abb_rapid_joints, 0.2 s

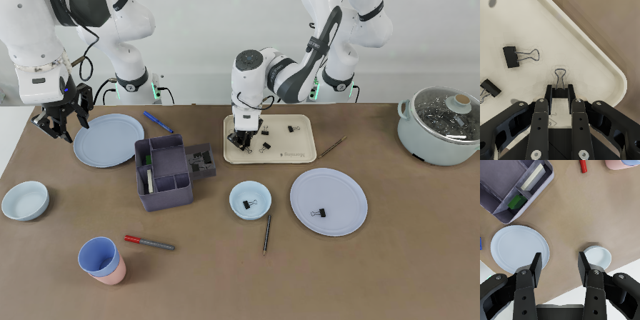R joints 14 -6 -11 -107 -4 101 -52, 529 -385 292, 1 -6 -100, 84 -53 4, 48. L joints -28 8 -24 -130 4 138 -92, 360 19 19, -1 0 -100, 66 -75 0, 24. Camera 1041 -33 886, -58 3 -81, 3 100 2
T_ROB_R: MoveAbsJ [14.2,-6.3,-10.6,-106.5,-4.3,100.6,-52.3], vmax, fine, tool0;
T_ROB_R: g_MoveTo 48.4;
T_ROB_L: MoveAbsJ [-27.7,8.2,-23.6,-130.5,4.4,138.1,-92.1], vmax, fine, tool0;
T_ROB_L: g_MoveTo 24.0;

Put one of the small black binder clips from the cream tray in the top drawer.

T_ROB_R: g_MoveTo 49.0;
T_ROB_L: MoveAbsJ [-27.7,6.2,-23.9,-127.9,3.0,133.8,-91.2], vmax, fine, tool0;
T_ROB_L: g_MoveTo 0.4;
